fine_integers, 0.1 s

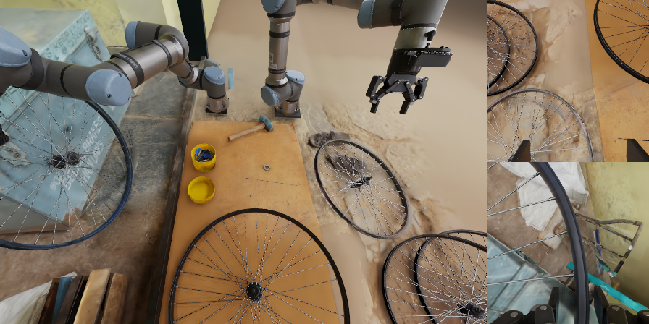R 823 -682 497, 45 -71 -54, 59 -21 78, 37. L 534 405 447, 47 2 -88, 1 -100 -1, 88. Camera 1025 -19 831, -58 -1 -81, -6 100 3
82266,-68223,49724,18995,9948,1022,3668,53423,40534,44660,-30302,-132,-7639,8758

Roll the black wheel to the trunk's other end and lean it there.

80837,-65666,51479,18998,9931,1024,4327,53431,40540,44663,-30296,-128,-7647,8760
